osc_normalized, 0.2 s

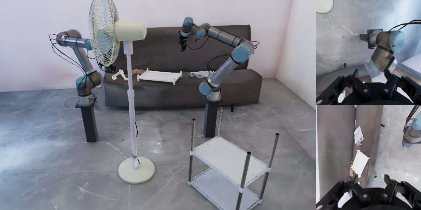R 165 -292 535, 53 10 -84, -84 -11 -54, 88. L 61 373 380, 39 36 -84, 8 90 42, 87. Camera -2048 6 1205, 87 -3 -49, -5 -100 -2

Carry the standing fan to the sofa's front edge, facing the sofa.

[-0.195, 0.162, 0.010, -0.017, -0.083, 0.287, -1.00, -0.231, -0.046, -0.082, -0.060, -0.115, -0.107, -0.99]
